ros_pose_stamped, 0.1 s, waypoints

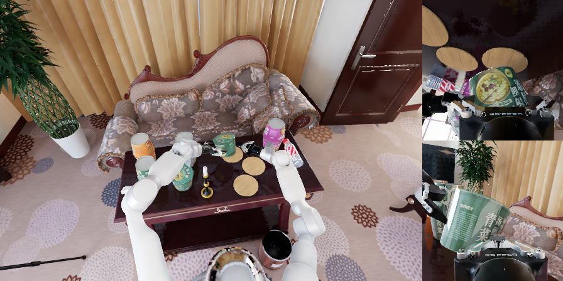R 806 -141 132, 62 77 -16, 79 -60 13, 0. L 770 -52 140, 46 -72 -52, 77 62 -16, 96. Camera -86 43 1111, 69 -3 -72, -8 -100 -3
right_pose: {position: {x: 0.8063, y: -0.1411, z: 0.1316}, orientation: {x: -0.663, y: -0.374, z: -0.601, w: 0.244}}
right_gripper: {position: 0.0000}
left_pose: {position: {x: 0.7701, y: -0.0519, z: 0.1398}, orientation: {x: 0.343, y: 0.803, z: -0.273, w: 0.404}}
left_gripper: {position: 0.0958}

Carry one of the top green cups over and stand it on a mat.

right_pose: {position: {x: 0.8381, y: -0.1707, z: 0.0951}, orientation: {x: -0.675, y: -0.349, z: -0.612, w: 0.220}}
left_pose: {position: {x: 0.8052, y: -0.1048, z: 0.1026}, orientation: {x: 0.487, y: 0.729, z: -0.173, w: 0.449}}
left_gripper: {position: 0.0933}
